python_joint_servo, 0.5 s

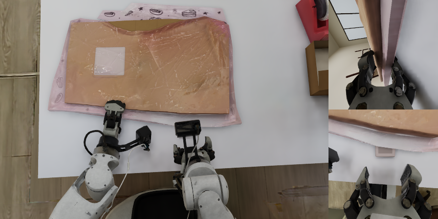R joints -104 -96 64 -125 -111 15 73, 326 -93 45, 55 3 -83, 5 -100 0, 93. L joints 84 -66 -50 -96 153 -6 -28, 458 125 28, 91 -19 -36, -35 7 -93, 41. Camera 231 -6 1131, 19 -1 -98, -7 -100 0
right.servo_j([-1.818, -1.679, 1.122, -2.173, -1.939, 0.257, 1.281])
right.gripper.move(0.093)
left.servo_j([1.471, -1.151, -0.866, -1.683, 2.672, -0.106, -0.485])
left.gripper.move(0.041)

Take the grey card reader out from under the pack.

right.gripper.move(0.092)
left.servo_j([1.468, -1.152, -0.867, -1.697, 2.682, -0.100, -0.498])
left.gripper.move(0.023)
